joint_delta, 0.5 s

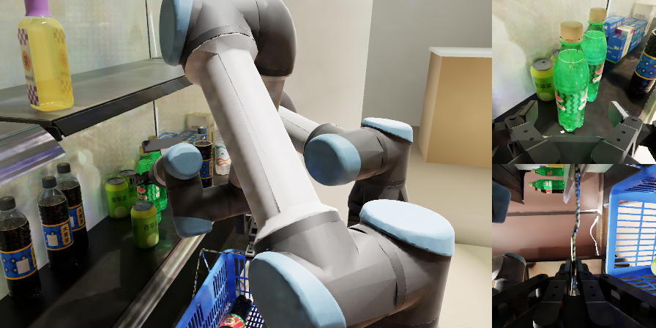R joints -223 -6 114 -297 44 96, 299 -102 22, -1 99 -11, 0 -11 -99, 6. L joints -225 -43 115 -224 -92 1, 579 -158 168, 59 -65 -47, -74 -67 0, 85. Camera 77 765 584, 25 -91 -34, -97 -26 0

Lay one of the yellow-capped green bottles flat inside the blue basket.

R500500500500500500494 L501526460514499501501
